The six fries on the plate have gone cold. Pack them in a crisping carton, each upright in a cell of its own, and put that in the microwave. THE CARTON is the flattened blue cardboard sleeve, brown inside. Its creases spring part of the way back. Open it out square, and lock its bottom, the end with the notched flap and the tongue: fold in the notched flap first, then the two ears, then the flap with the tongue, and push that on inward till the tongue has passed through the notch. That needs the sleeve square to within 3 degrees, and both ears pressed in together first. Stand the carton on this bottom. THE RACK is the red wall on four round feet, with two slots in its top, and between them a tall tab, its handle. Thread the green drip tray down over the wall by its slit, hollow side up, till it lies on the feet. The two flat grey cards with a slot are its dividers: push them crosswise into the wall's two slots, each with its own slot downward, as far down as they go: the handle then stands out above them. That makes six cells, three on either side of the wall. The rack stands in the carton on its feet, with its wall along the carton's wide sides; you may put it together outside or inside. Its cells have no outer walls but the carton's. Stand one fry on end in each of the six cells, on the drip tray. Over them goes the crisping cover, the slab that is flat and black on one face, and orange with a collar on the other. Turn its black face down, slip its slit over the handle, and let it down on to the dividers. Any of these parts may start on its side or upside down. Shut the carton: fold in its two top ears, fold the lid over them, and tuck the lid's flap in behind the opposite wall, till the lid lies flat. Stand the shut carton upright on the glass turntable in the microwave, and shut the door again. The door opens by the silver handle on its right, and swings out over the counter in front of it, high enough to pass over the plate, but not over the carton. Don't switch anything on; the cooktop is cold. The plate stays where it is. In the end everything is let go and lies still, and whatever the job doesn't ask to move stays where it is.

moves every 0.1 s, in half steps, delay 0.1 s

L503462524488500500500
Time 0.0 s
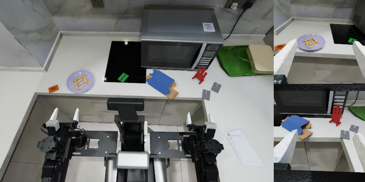C560 R577678318509503600600502491101 L409672322505495600600499495101

L504420549479498501500
L507408578475498501500
L505422590475498501500
L501448588478498499500
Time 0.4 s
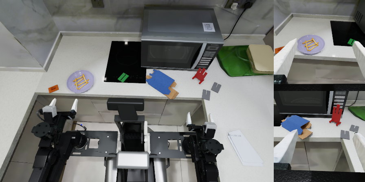C560 R577678318509503600600502491101 L410659332504509599600499496101

L501464579486498499500
L497472574487498501500
L503482547491500501500
L499486549493498500500
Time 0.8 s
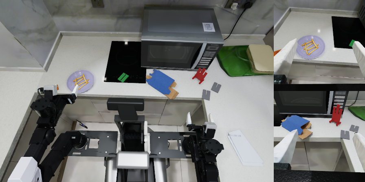C560 R577678318509503600600502491101 L411653347503522598600499497101

L501490560493500500500
L502492578488500500500
L500496551493498500500
L508504549493502500500
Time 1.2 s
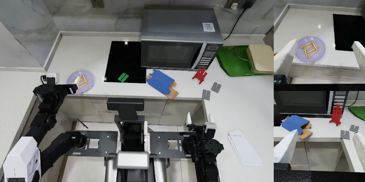C560 R577678318509503600600502491101 L411653357503528596600499497101

L516510558491504501500
L519516568488504503500
L533530552486510504491
L546536538487514505491
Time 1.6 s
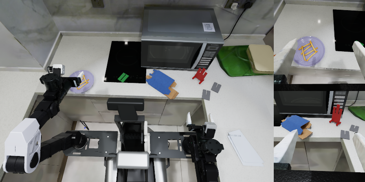C560 R577678318509503600600502491101 L414656368505536593600500495099

L552542532487514505500
L537526522492510502500
L537528522492512502493
L544534527490514503493
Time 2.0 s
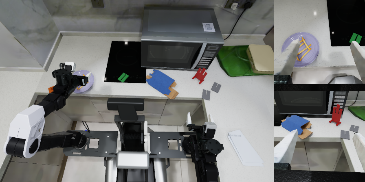C560 R577678318509503600600502491101 L421664374511545589599502487091

L553544531487516505500
L537530522491510505500
L537526522493510504494
L544534527490514503494
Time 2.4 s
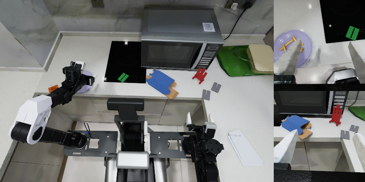C560 R577678318509503600600502491101 L429672378517553583598503478085

L554542533487516505500
L537532522490510503500
L537528522493510504500
L544534527490512503500
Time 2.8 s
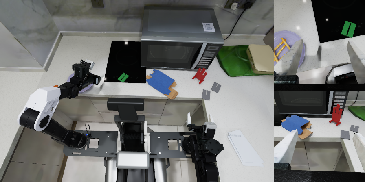C560 R577678318509503600600502491101 L436679382521559578596504471080

L553544531487516505500
L536534521490510503500
L538530521490510503500
L546536526489514504500
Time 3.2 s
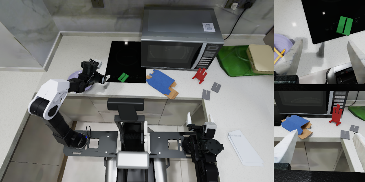C560 R577678318509503600600502491101 L444687387525566571593504463080

L554542533489516504500
L536534521490510503500
L537530522490510503500
L544534527489512504500
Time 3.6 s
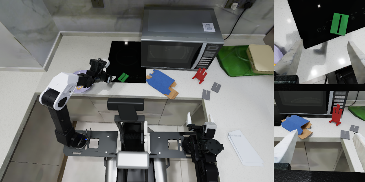C560 R577678318509503600600502491101 L452695391529573562589503455080

L553538531490514503500
L538534521491510505500
L532524518493510504500
L529520518494510501500
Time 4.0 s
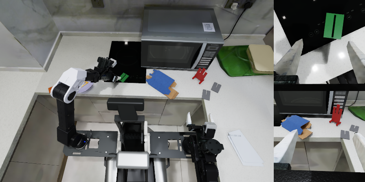C560 R577678318509503600600502491101 L460702396531578554585502448080

L529516518496508500500
L523518514497506502500
L521512511498504501500
L518508510498504501500
